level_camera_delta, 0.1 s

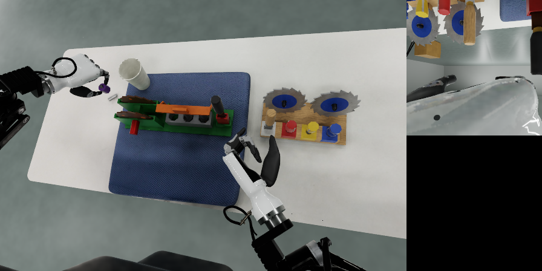R 15 503 131, 30 44 85, -94 1 33, 53, tips -36 109 224, -28 177 203, -40 120 159, -60 125 150, -80 130 142. L -432 585 324, 17 98 -4, 59 -7 81, 22, tips 36 124 223, 32 164 207, 41 123 159, 61 128 151, 82 135 145. Camera 745, -20 95 25, 98 20 0

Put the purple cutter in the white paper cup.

R500500500500500500506t500500500i500500500 L508489510502501500478i500500500
